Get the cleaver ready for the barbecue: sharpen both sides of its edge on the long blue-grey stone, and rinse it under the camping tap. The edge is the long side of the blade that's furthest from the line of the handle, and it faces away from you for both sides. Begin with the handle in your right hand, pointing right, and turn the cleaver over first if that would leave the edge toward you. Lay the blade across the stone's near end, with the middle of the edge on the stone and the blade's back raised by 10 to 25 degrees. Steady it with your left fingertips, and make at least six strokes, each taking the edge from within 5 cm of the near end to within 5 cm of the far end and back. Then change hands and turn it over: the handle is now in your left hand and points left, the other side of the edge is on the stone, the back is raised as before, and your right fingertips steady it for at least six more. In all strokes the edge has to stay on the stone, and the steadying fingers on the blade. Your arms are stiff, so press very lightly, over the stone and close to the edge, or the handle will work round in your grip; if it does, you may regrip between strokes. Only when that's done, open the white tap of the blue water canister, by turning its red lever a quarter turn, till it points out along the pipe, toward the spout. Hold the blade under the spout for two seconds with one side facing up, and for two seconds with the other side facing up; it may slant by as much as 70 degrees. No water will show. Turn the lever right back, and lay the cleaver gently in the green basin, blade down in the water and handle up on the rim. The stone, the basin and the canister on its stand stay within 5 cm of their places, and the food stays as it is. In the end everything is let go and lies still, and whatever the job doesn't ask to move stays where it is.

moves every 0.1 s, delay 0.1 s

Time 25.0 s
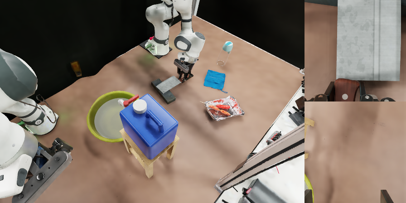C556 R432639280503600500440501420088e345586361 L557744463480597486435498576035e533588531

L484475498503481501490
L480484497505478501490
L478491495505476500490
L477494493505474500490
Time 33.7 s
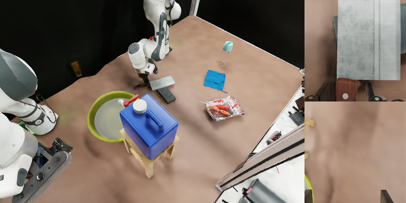C556 R432639280503600500440501420088e345586361 L494745455519598508537500407053e517592520

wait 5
R500500501 L498484499
R501500501 L496469498500501500500
R501501502 L495459498
R505503510500499501500 L497452498501506501500
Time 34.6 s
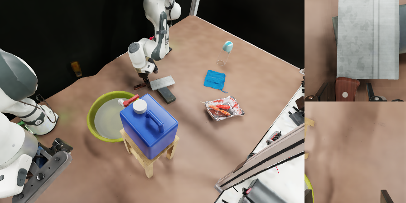C556 R432639280503600500440501420088e345586361 L494743454518598507537500407053e517591522

R508505518500497502500 L499450499501510503500
R512508531500495504500 L503457499501515505500
R514510540500494505500 L507465500502519506500
R513511546500494506500 L511476503502521507500
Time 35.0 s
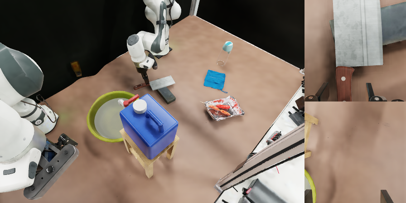C556 R436640284502600501443501418088e346586362 L493731452516599503529499404053e517587531

R509510548500494506500 L512484504502523507500
R503507540499496506500 L511490504501519506500
R499506540499495505500 L510492502500520507495
R498505542499495505500 L509493500500521507495
